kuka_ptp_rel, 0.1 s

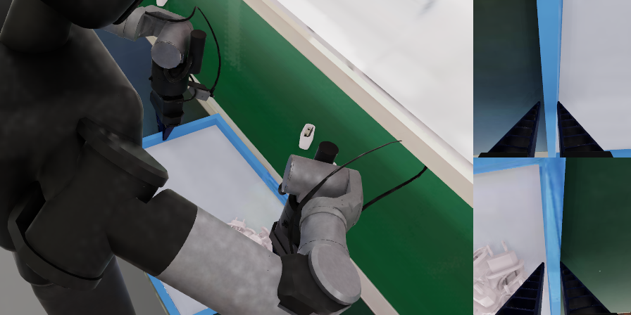R joints -48 -45 57 -90 -66 83 -35, 291 -190 20, -14 2 -99, -10 -100 -1, 24. L joints -33 60 -48 -99 64 82 54, 261 296 25, -14 3 -99, -10 -100 -1, 25. Camera -44 -566 955, 34 56 -75, 85 -52 0

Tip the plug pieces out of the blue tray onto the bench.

R: GRIP(23.4)
L: GRIP(24.1)
